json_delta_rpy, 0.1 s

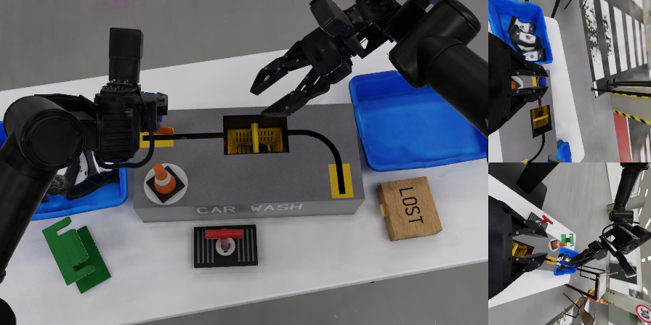R 556 -31 317, -21 82 -53, 97 25 0, 42. L 605 167 293, 58 -11 -80, -22 -98 -2, 24. Camera 139 71 1118, 36 -6 -93, -16 -99 0

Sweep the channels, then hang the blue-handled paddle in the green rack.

{"right": {"grip": 0.41}, "left": {"position": {"x": 1.9, "y": 3.4, "z": -0.4}, "rotation": {"roll": 0.2, "pitch": -0.2, "yaw": 1.3}, "grip": 0.00}}
